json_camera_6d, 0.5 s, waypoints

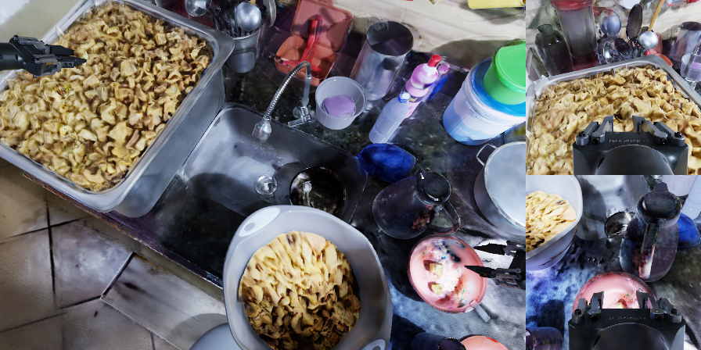R 459 180 733, -46 6 89, 63 -69 37, 50. L -407 -261 739, 53 -28 80, 71 66 -24, 29. Camera 926, 1 -39 -92
{"right": {"position": [0.459, 0.180, 0.733], "rotation": [-0.630, -0.725, -0.278, 0.628, -0.686, 0.368], "gripper": 0.050}, "left": {"position": [-0.407, -0.261, 0.739], "rotation": [0.461, -0.691, -0.557, 0.708, 0.664, -0.238], "gripper": 0.029}}

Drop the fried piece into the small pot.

{"right": {"position": [0.368, 0.112, 0.653], "rotation": [-0.271, -0.838, -0.474, 0.669, -0.518, 0.533], "gripper": 0.050}, "left": {"position": [-0.276, -0.200, 0.696], "rotation": [0.556, -0.367, -0.746, 0.393, 0.907, -0.152], "gripper": 0.026}}
